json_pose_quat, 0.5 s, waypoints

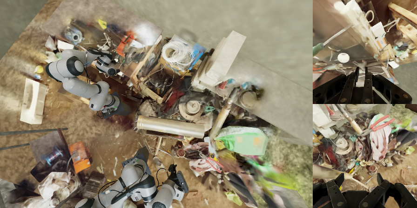R 346 -422 391, 48 -1 -88, -1 -100 1, 89. L 143 784 74, -6 70 -71, -100 -8 0, 20. Camera 346 -29 1394, 6 13 -99, 91 -41 0
{"right": {"position": [0.346, -0.422, 0.391], "rotation": [0.003, 0.969, -0.003, 0.246], "gripper": 0.089}, "left": {"position": [0.143, 0.784, 0.074], "rotation": [0.255, -0.680, 0.628, 0.280], "gripper": 0.020}}

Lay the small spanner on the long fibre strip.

{"left": {"position": [0.029, 0.977, 0.079], "rotation": [0.235, -0.733, 0.559, 0.307], "gripper": 0.000}}
